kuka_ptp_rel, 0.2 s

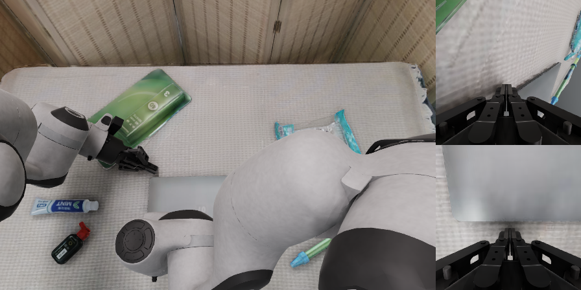R joints -5 28 56 -148 -52 153 50, 195 110 22, -5 -1 -100, 4 -100 1, 1. L joints 10 31 1 -126 -53 116 6, 451 188 25, -19 -75 -63, 11 -65 75, 1. Camera 152 -39 863, 41 4 -91, 2 -100 -3

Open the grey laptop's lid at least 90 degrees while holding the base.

R: PTP_REL {A1 0.05, A2 0.04, A3 -0.12, A4 0.01, A5 -0.12, A6 0.04, A7 0.03}
R: GRIP(0.0)
L: PTP_REL {A1 -0.05, A2 0.07, A3 0.00, A4 0.04, A5 -0.08, A6 -0.04, A7 0.04}
L: GRIP(0.0)
